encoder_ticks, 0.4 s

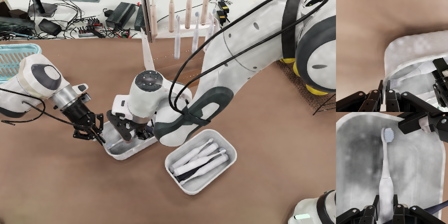R joints 42 37 16 -114 -32 164 -45, 334 52 37, 16 24 -96, 76 59 27, 24. L joints -28 20 -8 -138 -61 133 -9, 283 166 64, -44 -52 -73, 52 -81 26, 8. Camera -111 -69 769, 59 -1 -80, -2 -100 0
2525,2463,2230,755,1689,3913,1534,24,1733,2272,1955,480,1351,3562,1941,8

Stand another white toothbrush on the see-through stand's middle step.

2508,2467,2242,753,1687,3920,1528,0,1730,2274,1955,482,1351,3570,1937,0
